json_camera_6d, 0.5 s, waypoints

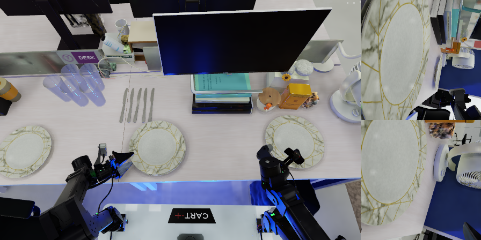R 423 148 809, 66 -40 63, 26 -67 -69, 87. L -208 165 875, 80 -35 48, 21 -59 -78, 87. Camera 927, -4 -43 -90
{"right": {"position": [0.423, 0.148, 0.809], "rotation": [-0.702, -0.623, 0.346, 0.258, -0.675, -0.691], "gripper": 0.087}, "left": {"position": [-0.208, 0.165, 0.875], "rotation": [-0.556, -0.729, 0.399, 0.209, -0.587, -0.782], "gripper": 0.087}}

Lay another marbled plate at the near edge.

{"right": {"position": [0.423, 0.148, 0.809], "rotation": [-0.701, -0.624, 0.345, 0.259, -0.674, -0.692], "gripper": 0.088}, "left": {"position": [-0.206, 0.163, 0.877], "rotation": [-0.554, -0.736, 0.390, 0.216, -0.579, -0.786], "gripper": 0.088}}
